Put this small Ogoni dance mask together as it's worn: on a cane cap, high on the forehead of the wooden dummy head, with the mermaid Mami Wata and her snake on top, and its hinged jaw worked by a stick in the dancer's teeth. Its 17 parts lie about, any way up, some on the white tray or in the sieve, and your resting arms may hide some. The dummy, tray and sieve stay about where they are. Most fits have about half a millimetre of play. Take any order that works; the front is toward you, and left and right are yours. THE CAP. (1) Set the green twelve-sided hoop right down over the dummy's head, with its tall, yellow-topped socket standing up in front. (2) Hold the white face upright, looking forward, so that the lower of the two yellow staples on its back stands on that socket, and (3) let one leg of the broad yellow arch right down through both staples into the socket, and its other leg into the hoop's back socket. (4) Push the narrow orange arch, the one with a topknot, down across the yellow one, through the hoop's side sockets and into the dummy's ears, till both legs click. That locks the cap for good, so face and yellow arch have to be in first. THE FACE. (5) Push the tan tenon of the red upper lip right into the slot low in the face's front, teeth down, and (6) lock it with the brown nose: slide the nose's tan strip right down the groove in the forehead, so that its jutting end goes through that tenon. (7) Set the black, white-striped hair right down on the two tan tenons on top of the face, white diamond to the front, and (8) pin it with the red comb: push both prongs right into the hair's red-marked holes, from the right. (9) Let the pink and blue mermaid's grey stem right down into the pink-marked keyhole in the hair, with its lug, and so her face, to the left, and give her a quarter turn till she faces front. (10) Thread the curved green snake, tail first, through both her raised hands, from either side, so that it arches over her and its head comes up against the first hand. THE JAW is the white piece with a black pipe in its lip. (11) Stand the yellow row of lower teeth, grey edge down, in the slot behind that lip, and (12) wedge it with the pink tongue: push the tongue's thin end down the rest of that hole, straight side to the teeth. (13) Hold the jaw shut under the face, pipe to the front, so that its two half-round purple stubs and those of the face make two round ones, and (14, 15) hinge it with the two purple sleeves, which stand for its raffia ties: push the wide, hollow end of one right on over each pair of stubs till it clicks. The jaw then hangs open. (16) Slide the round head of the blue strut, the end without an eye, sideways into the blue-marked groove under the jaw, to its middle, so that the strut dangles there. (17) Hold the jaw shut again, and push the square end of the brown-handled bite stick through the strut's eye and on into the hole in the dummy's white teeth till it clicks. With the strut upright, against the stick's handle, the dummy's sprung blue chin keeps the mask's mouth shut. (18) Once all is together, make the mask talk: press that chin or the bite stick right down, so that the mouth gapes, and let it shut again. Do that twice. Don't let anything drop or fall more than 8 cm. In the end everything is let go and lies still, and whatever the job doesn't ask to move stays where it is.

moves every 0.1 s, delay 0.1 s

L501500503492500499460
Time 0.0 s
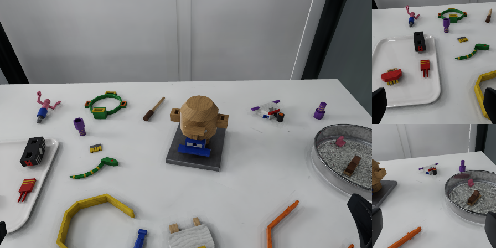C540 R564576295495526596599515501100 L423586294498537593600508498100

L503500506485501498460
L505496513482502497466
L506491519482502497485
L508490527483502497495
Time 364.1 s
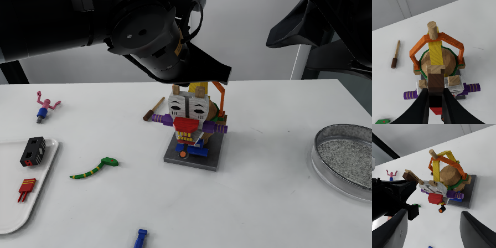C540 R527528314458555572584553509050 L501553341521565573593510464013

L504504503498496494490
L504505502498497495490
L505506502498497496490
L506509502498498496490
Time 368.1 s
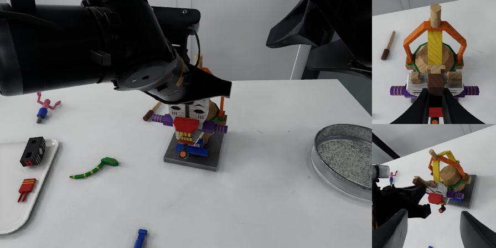C540 R527528314458555572584553509050 L502561342522564574596501470013

L500510501
L500510501
L500511501
L500512501
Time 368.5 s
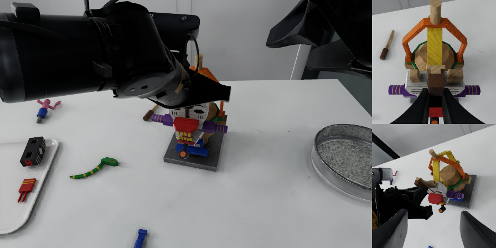C540 R527528314458555572584553509050 L502563342523563574596500470013

L500512501
L500513501
L500514501
L500515501
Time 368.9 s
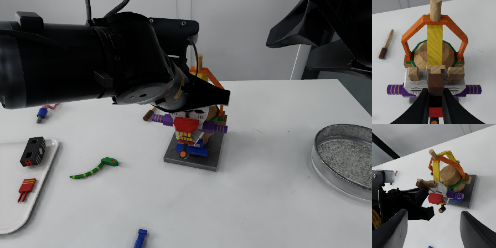C540 R527528314458555572584553509050 L502565342523563574595500470013

L500516501
L500516501
L500515501
L500515501
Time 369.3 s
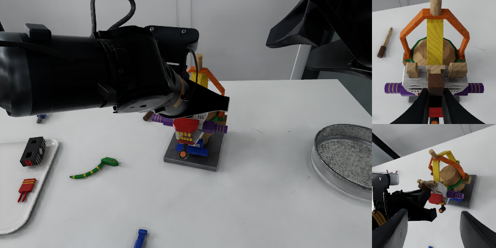C540 R527528314458555572584553509050 L502567342523563574596500470013

L500515501
L500515501
L500515501
L500515501
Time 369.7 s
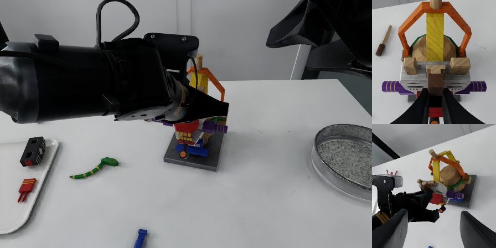C540 R527528314458555572584553509050 L502570342523563574596500470013

L499515501
L499513501
L499512501
L499512500
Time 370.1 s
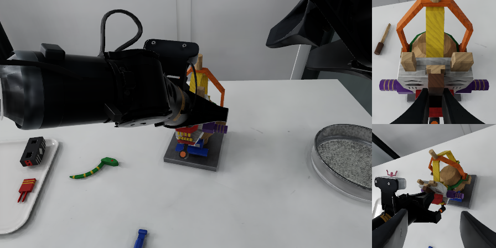C540 R527528314458555572584553509050 L502572342523563574595500470013

L499512500
L499512500
L499513500
L499512500
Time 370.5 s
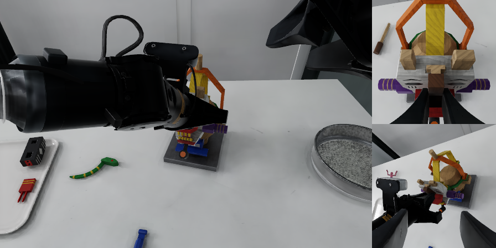C540 R527528314458555572584553509050 L502573342523562575595500470013

L499510500
L499509500
L499509500
L499507500
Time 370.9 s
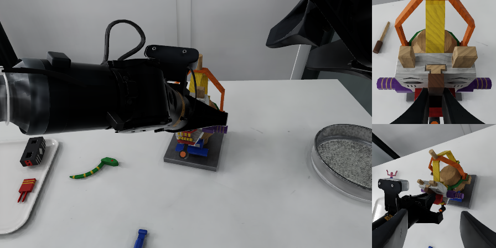C540 R527528314458555572584553509050 L502574342523563574595500470013

L499504500
L499504500
L499504500
L499504500
L499503500
L499503500
L499503500
L499503500
L499503500
L499501499500500500517
L500499499500500500517
L498493493500500500512
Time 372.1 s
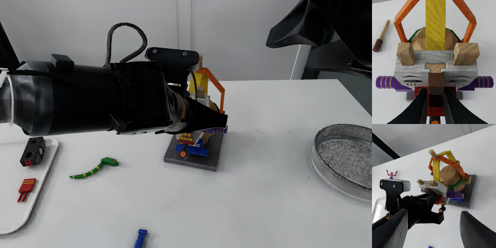C540 R527528314458555572584553509050 L502577342522564573596501471028

L497481488
L493473481500501499500
L489466477499502499500
L476472485496499500500
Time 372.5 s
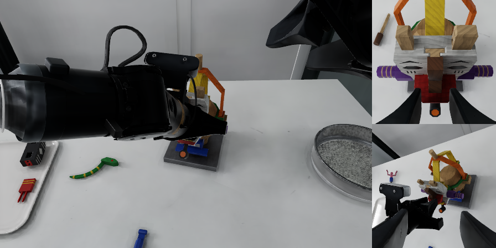C540 R527528314458555572584553509050 L500574337521566572595502470028

L465481493493497501500
L462488498493495502500
L459494504493494502500
L459496508493493501500
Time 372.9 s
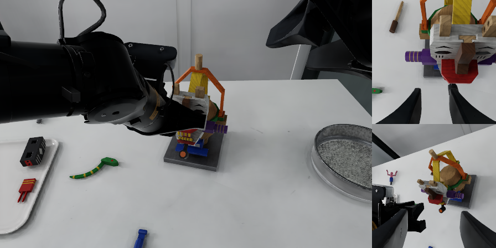C540 R527528314458555572584553509050 L489573335515574566597503475028

L459498511493492501500
L459499512494492501500
L460500512494492501500
L461501513495492500500
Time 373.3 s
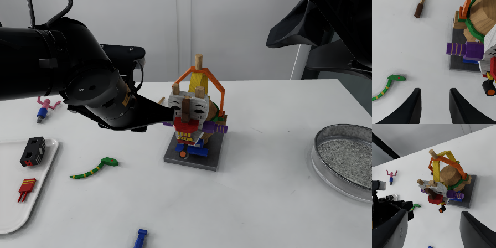C540 R527528314458555572584553509050 L477576339507580560599504484028

L461503513495492500521
L461505514495492500521
L461506514494492501510
L461506514494493500500
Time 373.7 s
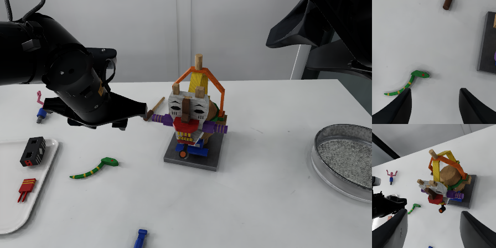C540 R527528314458555572584553509050 L463580343500585553600504494048

L462505514495493500500
L464502516497493499500
L464501517497494499500
L463502517498494498500
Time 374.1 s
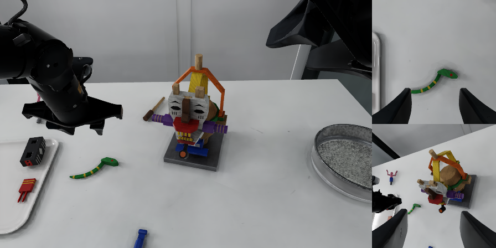C540 R527528314458555572584553509050 L448587347493590544600506504048

L464502517498495498500
L464503517498495498500
L464502519499495498500
L464502518499496498500
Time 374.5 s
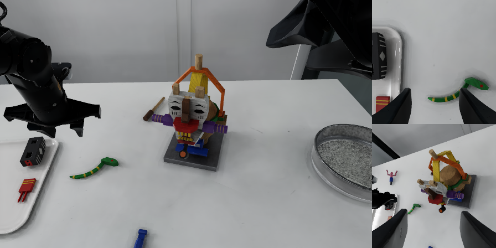C540 R527528314458555572584553509050 L436592351491593537599505511048

L464503518500497497500
L464503518500497497500
L464503518501497497500
L467501519502499498500
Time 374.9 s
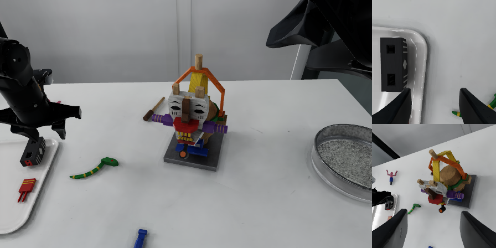C540 R527528314458555572584553509050 L423598355492595531599503516048

L471500518503500498500
L476497517504501498500
L480495516504501498500
L485492515505501499500
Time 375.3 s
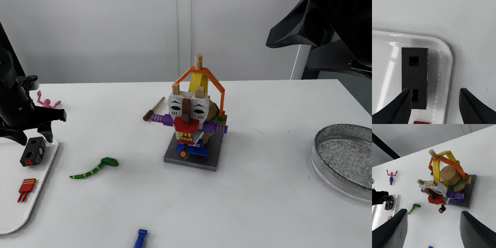C540 R527528314458555572584553509050 L415602357494596528599502517048

L487491514505501499500
L490490513505502499500
L490490514506502499500
L491490513506502499500
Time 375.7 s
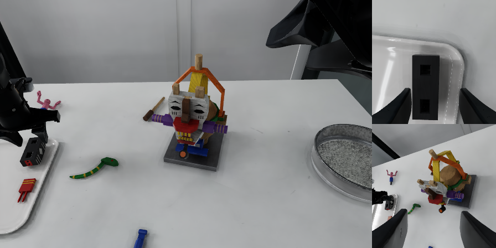C540 R527528314458555572584553509050 L411604358495596527599500516048

L491490513506502499500
L491489513506502499500
L492488513506502500500
L495487512506501500500
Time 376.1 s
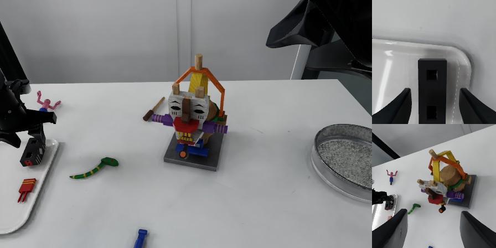C540 R527528314458555572584553509050 L409606359497596527599499515048

L497485512506501500500
L498485511506500500500
L497485511506500500500
L497485510506500501500
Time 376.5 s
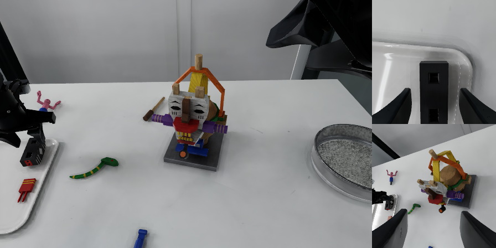C540 R527528314458555572584553509050 L409606359498596527599498514048

L498487508505500501500
L499489506504500500500
L499492503
L500496502
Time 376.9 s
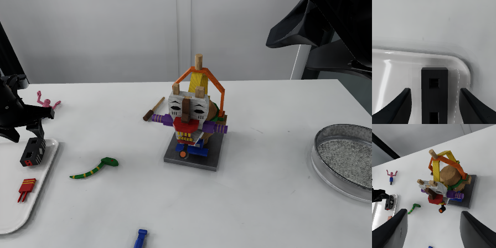C540 R527528314458555572584553509050 L408603361498595531599498514048

hold
hold
hold
L500508502
L499515505501500501500
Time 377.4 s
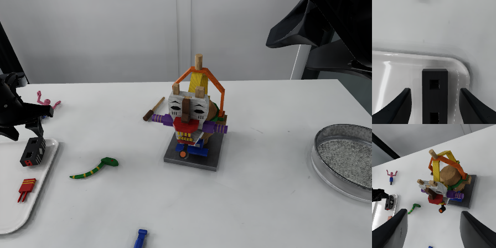C540 R527528314458555572584553509050 L408603362498595532599498514048

L499517505
L500521503
L500521499
L501521498
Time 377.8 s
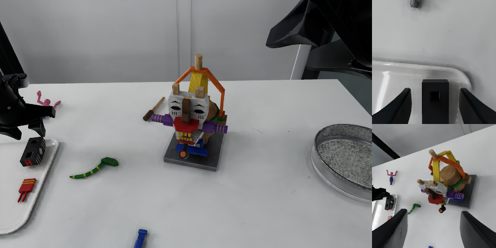C540 R527528314458555572584553509050 L407606365497594535599498514048

L501520498497501500500
L501518498
L501517497
L502515498
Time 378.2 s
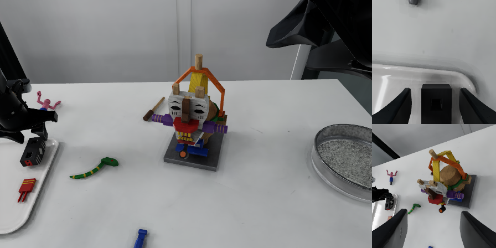C540 R527528314458555572584553509050 L407609365497594535599498514048

L502515498
L502513497
L502510497
L502509496
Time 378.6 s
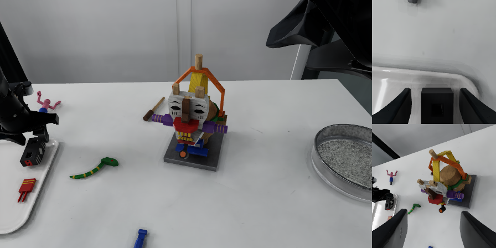C540 R527528314458555572584553509050 L407611366497594535599498514048

L502508496
L502508496
L502508496
L502508496
L501506497
L501503498499500500460
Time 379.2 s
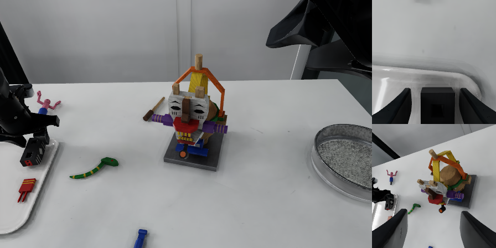C540 R527528314458555572584553509050 L407612365497594533599498514048

L501501499500500500460
L500500500500500500466
L500500500500500500469
L500500500500500500469
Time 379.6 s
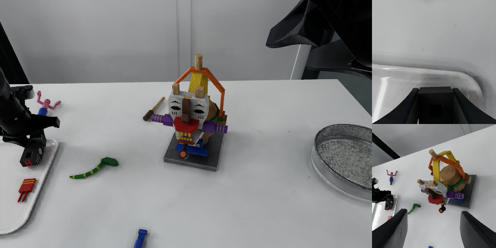C540 R527528314458555572584553509050 L407613365497594533599498514032

L500500500500499500469
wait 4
R496503497494499504500 L502489499501498499490
R492505494489497509500 L503477498503497498490
R488508493486496512500 L511467495505493494490
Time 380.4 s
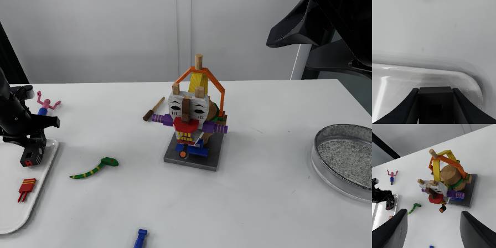C540 R526528313455556570582557507050 L407612365497594533599497515032

R486511494485495512500 L518460493507490490490
R488511496487495509500 L520464493507489489490
R488511497488495508500 L525468490506490488490
R488511497488495509500 L529470487505490487490
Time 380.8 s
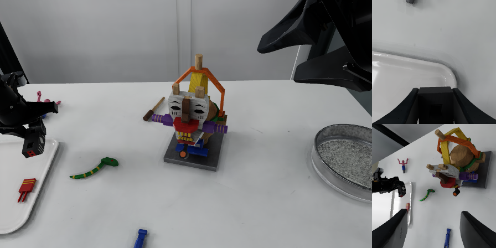C540 R523530311446559560574567502050 L412602363501592540596488524032

R487511497488495510500 L532471486505490487490
R486512498488494510500 L534472485505491486490
R486514498488494510500 L535473484505491486490
R486516499488494510500 L536474484505491486490
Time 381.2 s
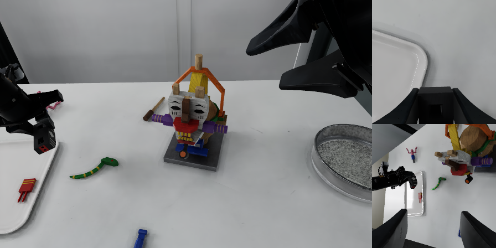C540 R520531311435557550565576497050 L424593357510589544590473534032

R489514499491495507500 L526479490504493490490
R489513500491495507500 L525481490504494490490
R487514500490495508500 L528480487505493489490
R485516500489494509500 L533479483505492487490
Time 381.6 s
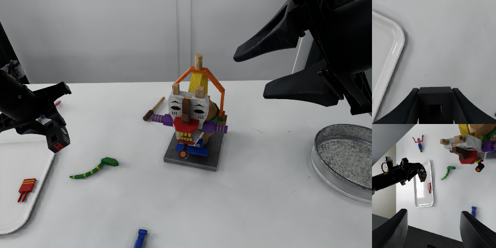C540 R516532311428555542558581493050 L433588352516586548583462540032

R488514500491495507500 L526482488505494490490
R487514500491495508500 L526482487505495490490
R485514501491495509500 L528482485506494489490
R482516501490494510500 L533480481506493487490
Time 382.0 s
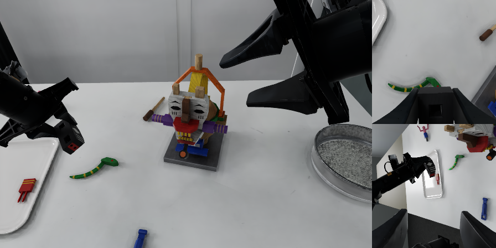C540 R513535311422551535551585489050 L441584348521583552577453543032

R486514501492495508500 L526483487505494490490
R484515501491495508500 L525483486506495489490
R481516502490495509500 L527482484507494488490
R477519502489494511500 L532480480508494486490
